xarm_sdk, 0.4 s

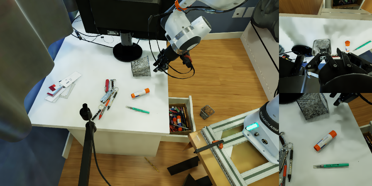R 480 309 92, 21 51 -83, -93 36 -1, 42. Camera -115 606 800, 54 -18 -83, -32 -95 0
arm.set_servo_cartesian([480.2, 308.9, 92.3, -179.0, 33.5, -110.3])
arm.set_gripper_position(411)

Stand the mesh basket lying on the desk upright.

arm.set_servo_cartesian([487.7, 325.2, 70.2, -179.0, 33.5, -110.3])
